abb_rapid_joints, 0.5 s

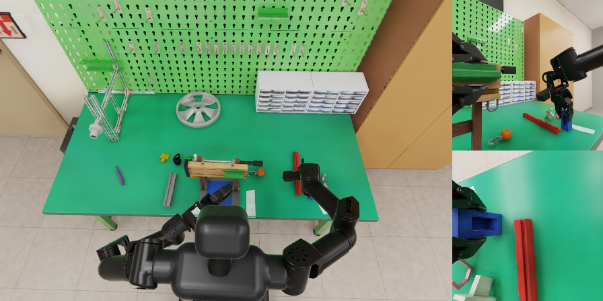R joints -60 -53 86 -79 17 38 74, 482 -455 64, -5 -27 -96, 99 -14 -1, 42. L joints -3 47 -53 -131 -61 17 -1, 383 -18 266, 68 -73 3, 3 -2 -100, 34. Camera -151 -29 1428, 54 2 -84, 4 -100 0
T_ROB_R: MoveAbsJ [-60.1,-53.1,85.9,-78.6,16.9,37.7,73.7], vmax, fine, tool0;
T_ROB_R: g_MoveTo 41.8;
T_ROB_L: MoveAbsJ [-3.5,46.9,-53.5,-131.2,-61.3,17.3,-1.1], vmax, fine, tool0;
T_ROB_L: g_MoveTo 33.6;

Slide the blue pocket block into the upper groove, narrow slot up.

T_ROB_R: MoveAbsJ [-64.2,-56.5,85.8,-85.0,18.5,39.8,79.4], vmax, fine, tool0;
T_ROB_R: g_MoveTo 28.5;
T_ROB_L: g_MoveTo 34.0;
